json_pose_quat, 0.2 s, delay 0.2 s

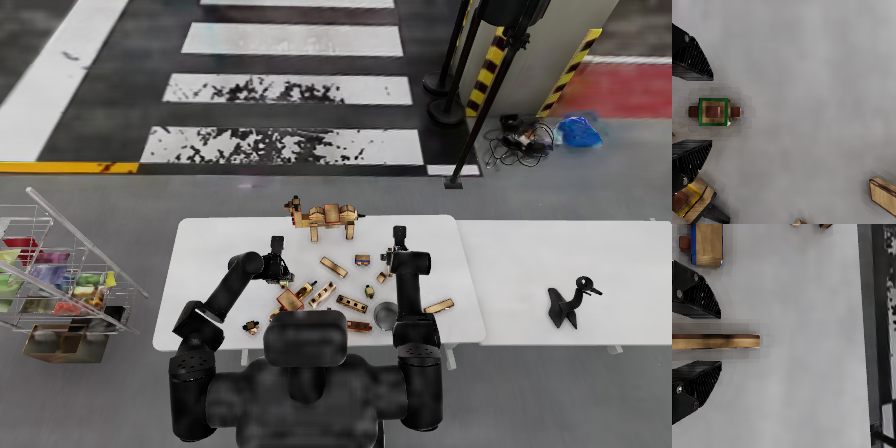R 591 -325 61, 49 -4 -87, -8 -100 0, 39. L 502 136 74, 26 -3 -96, -10 -100 0, 55. Camera -94 -38 1429, 53 -4 -85, -4 -100 2
{"right": {"position": [0.591, -0.325, 0.061], "rotation": [0.009, 0.966, -0.041, 0.256], "gripper": 0.039}, "left": {"position": [0.502, 0.136, 0.074], "rotation": [0.007, 0.990, -0.048, 0.133], "gripper": 0.055}}

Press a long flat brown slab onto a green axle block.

{"right": {"position": [0.597, -0.327, 0.047], "rotation": [0.010, 0.965, -0.040, 0.258], "gripper": 0.040}, "left": {"position": [0.506, 0.134, 0.059], "rotation": [0.009, 0.990, -0.047, 0.135], "gripper": 0.056}}
